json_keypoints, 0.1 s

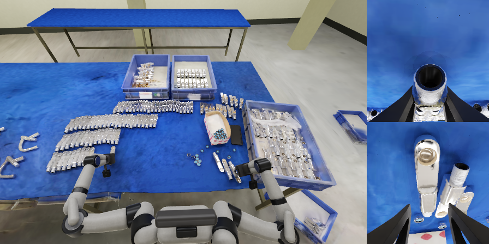R 298 -358 67, 26 20 -95, -27 96 13, 43. L 430 479 22, 50 5 -87, -11 99 0, 28. Camera -69 18 1013, 63 -3 -77, -4 -100 2
{"right": {"points": [267.5, -381.3, 180.6, 306.5, -387.9, 63.0, 289.8, -327.6, 71.0]}, "left": {"points": [370.5, 472.5, 125.7, 427.5, 502.8, 21.7, 432.8, 454.7, 21.9]}}

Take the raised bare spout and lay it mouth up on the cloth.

{"right": {"points": [266.6, -380.2, 179.8, 305.5, -387.3, 62.0, 288.2, -325.7, 70.3]}, "left": {"points": [370.9, 472.5, 125.7, 429.3, 488.9, 21.7, 431.5, 469.1, 21.7]}}
